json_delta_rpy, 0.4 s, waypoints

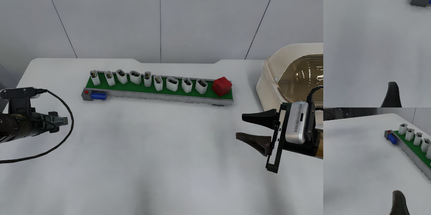R 229 -162 257, 45 83 -32, 89 -45 8, 46. L 304 361 162, 58 4 -81, 10 -99 2, 56. Camera -13 33 677, 58 0 -82, -1 -100 0

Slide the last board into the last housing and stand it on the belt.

{"right": {"position": {"x": 0.4, "y": 0.2, "z": 0.1}, "rotation": {"roll": 0.1, "pitch": 0.1, "yaw": -0.3}}, "left": {"position": {"x": -10.0, "y": 2.1, "z": 2.0}, "rotation": {"roll": 1.0, "pitch": -2.8, "yaw": 2.1}, "grip": 0.56}}
